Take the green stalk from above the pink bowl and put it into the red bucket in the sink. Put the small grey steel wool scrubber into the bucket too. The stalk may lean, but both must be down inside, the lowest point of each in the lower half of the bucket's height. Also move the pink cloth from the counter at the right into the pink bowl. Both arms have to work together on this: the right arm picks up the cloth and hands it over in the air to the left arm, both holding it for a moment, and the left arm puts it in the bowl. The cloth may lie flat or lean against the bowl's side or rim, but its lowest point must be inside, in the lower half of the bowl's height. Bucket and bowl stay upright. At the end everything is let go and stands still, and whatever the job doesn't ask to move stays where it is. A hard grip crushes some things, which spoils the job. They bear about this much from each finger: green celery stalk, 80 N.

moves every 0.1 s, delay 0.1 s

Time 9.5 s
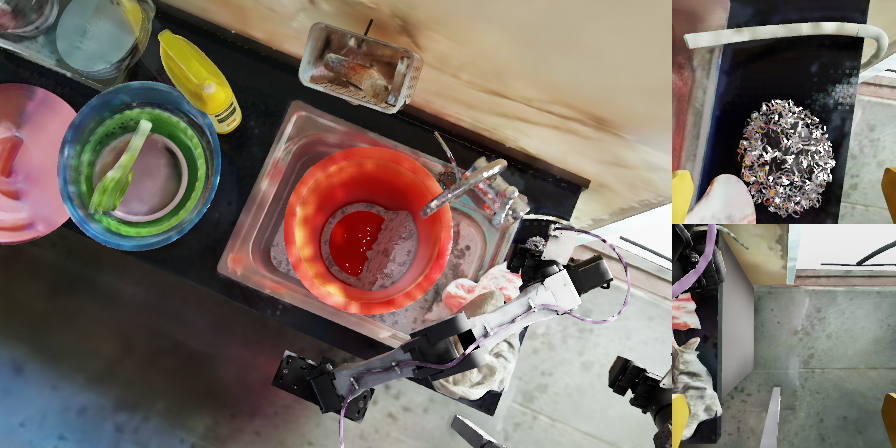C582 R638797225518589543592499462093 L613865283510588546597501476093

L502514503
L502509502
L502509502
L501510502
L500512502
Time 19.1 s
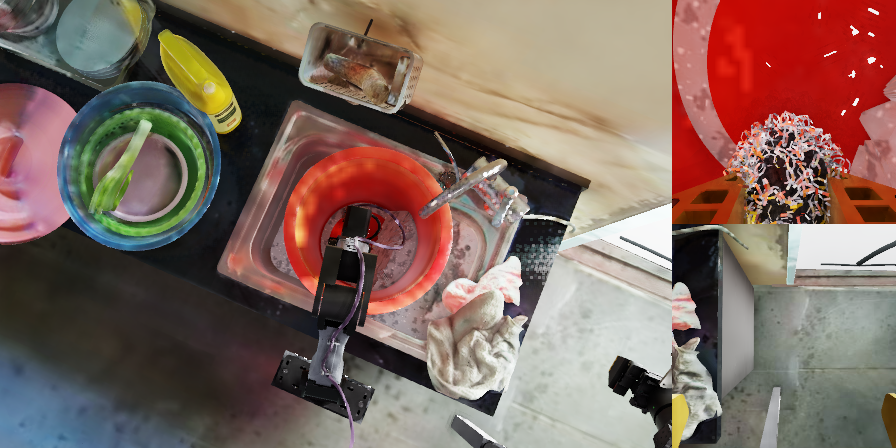C582 R638797225518589543592499462093 L509908287497600508599504485030

L512501509501499496490
L512498510501499496490
L512495509501499496490
L511495508501500496490
L511496507501500496490
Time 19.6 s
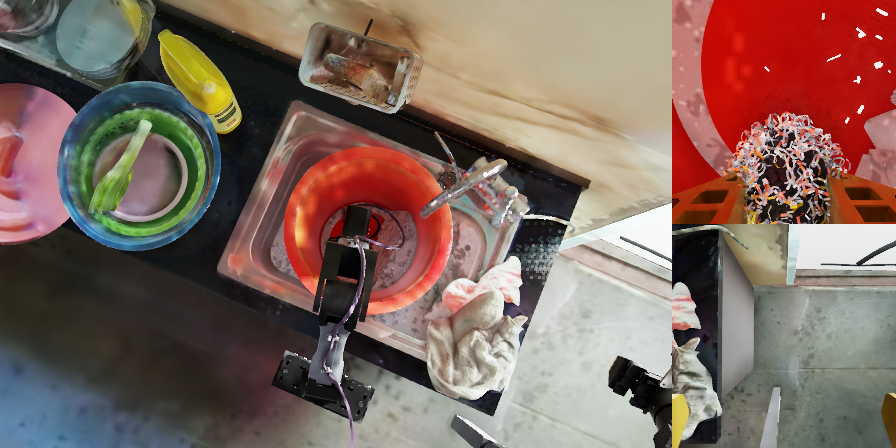C582 R638797225518589543592499462093 L509910287497600507599504485030

L511496507501500496490
L511496507501500496490
L511496506500500496490
L511496506500500496490
L511496506500500496490
L511496506500500496490
L511496506500500496490
L511496506500500496490
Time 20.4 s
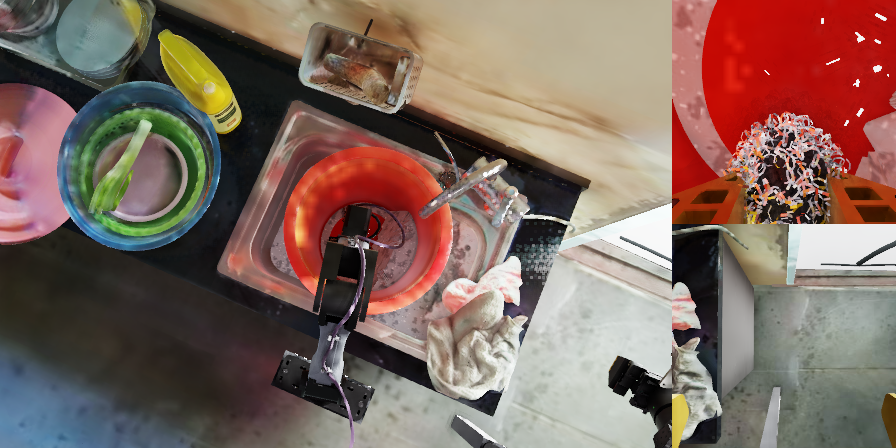C582 R638797225518589543592499462093 L510910288497600508599504485030

L510496504500500497490
L508498501
L504499497
L502499497
L502499498
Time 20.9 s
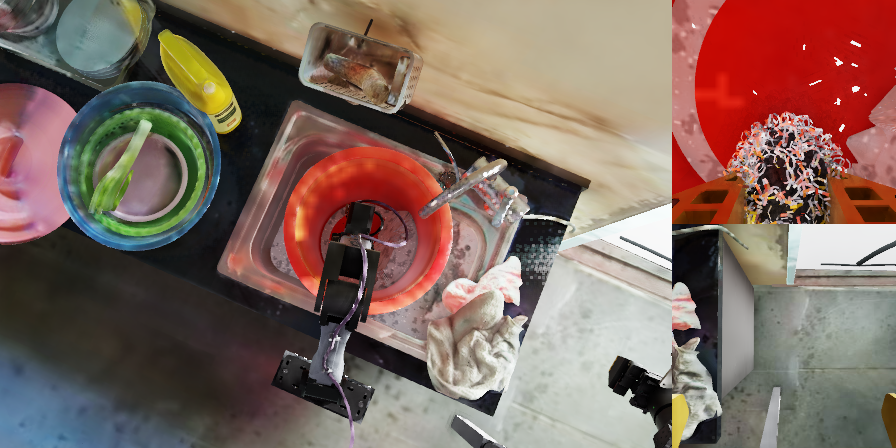C582 R638797225518589543592499462093 L512909290499599510599503485030

L502499498
L502499497
L502499497
L502499497
L502499498
L502499498
L501499498
L501499498
L501499497499500499537
L501499497499500499537
L501499497499500499530
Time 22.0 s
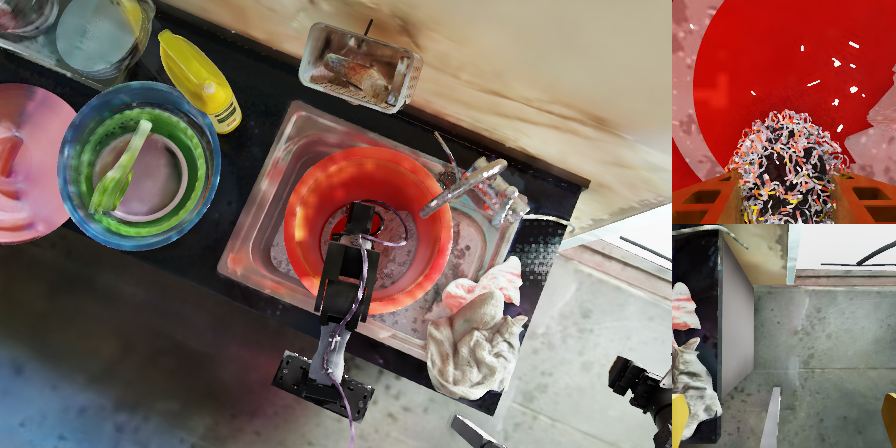C582 R638797225518589543592499462093 L512909290499600510599502485050

L501499497
L501499497
L500499497
L500499498
L500484498
